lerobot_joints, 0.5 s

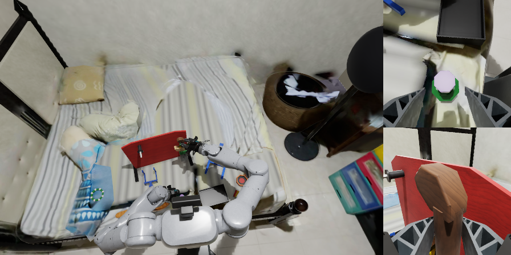R joints -18 -48 -15 -83 77 -16 10, 547 13 361, 54 81 -21, 83 -56 0, 23. L joints 95 -41 -51 -118 2 41 -40, 235 67 149, 12 -49 -87, -97 -24 0, 45. Camera -106 -20 1524, 55 -4 -84, -10 -99 -2
{"right_j1.pos": -17.8, "right_j2.pos": -47.6, "right_j3.pos": -14.6, "right_j4.pos": -83.1, "right_j5.pos": 77.0, "right_j6.pos": -15.8, "right_j7.pos": 10.5, "right_grip.pos": 28, "left_j1.pos": 95.3, "left_j2.pos": -41.4, "left_j3.pos": -50.9, "left_j4.pos": -118.3, "left_j5.pos": 2.2, "left_j6.pos": 41.3, "left_j7.pos": -39.6, "left_grip.pos": 54}

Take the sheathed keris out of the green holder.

{"right_j1.pos": -13.7, "right_j2.pos": -44.4, "right_j3.pos": -13.1, "right_j4.pos": -88.4, "right_j5.pos": 78.5, "right_j6.pos": -11.3, "right_j7.pos": 9.7, "right_grip.pos": 0, "left_j1.pos": 95.3, "left_j2.pos": -41.4, "left_j3.pos": -50.9, "left_j4.pos": -118.3, "left_j5.pos": 2.2, "left_j6.pos": 41.3, "left_j7.pos": -39.6, "left_grip.pos": 55}
